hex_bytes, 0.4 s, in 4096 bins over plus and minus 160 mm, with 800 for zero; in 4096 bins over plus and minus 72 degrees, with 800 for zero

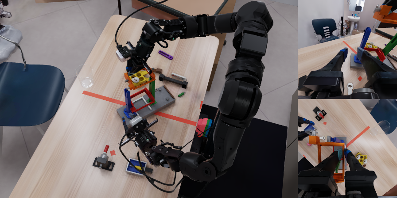R -70 907 703, -45 85 -26, -52 -1 86, 4. L -77 981 548, -58 7 81, 81 -8 58, 23. Camera 1151, 0 84 54, 100 0 0

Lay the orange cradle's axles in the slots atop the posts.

7BD7D58948027FD7F8FFF800800800800800800C0B
